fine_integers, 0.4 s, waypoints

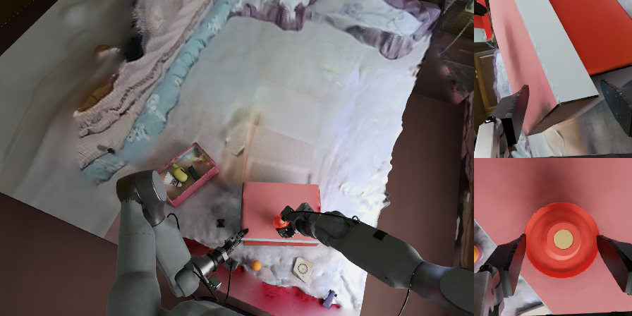R 437 -31 177, 13 38 -92, 94 -34 -1, 65. L 354 94 123, 83 -38 -42, -38 18 -91, 65. Camera 120 29 1289, 41 17 -90, 38 -93 0
43673,-3087,17694,-23458,-16355,-4872,6527,35364,9410,12270,-12071,18925,-12069,6487

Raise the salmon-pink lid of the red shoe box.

38091,-6132,18950,-23479,-16368,-4972,4942,35360,9439,12280,-12062,18927,-12070,6396
